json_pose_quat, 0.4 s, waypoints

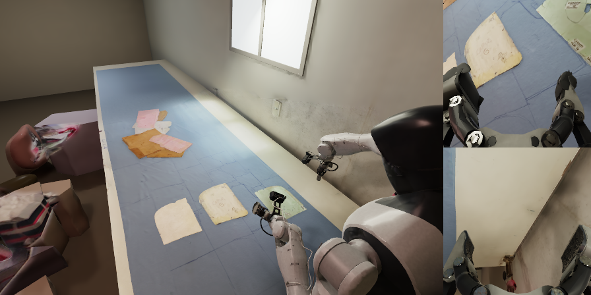R 557 -334 169, 11 -24 -96, 41 -88 26, 119. L 481 141 154, 89 -18 -43, -38 -82 -44, 100. Camera -166 680 1077, 76 -35 -55, -42 -91 0
{"right": {"position": [0.557, -0.334, 0.169], "rotation": [0.129, 0.968, 0.213, 0.029], "gripper": 0.119}, "left": {"position": [0.481, 0.141, 0.154], "rotation": [0.081, -0.792, 0.293, -0.530], "gripper": 0.100}}

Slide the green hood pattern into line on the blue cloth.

{"right": {"position": [0.557, -0.333, 0.169], "gripper": 0.120}, "left": {"position": [0.482, 0.201, 0.174], "rotation": [0.057, -0.816, 0.199, -0.540], "gripper": 0.109}}
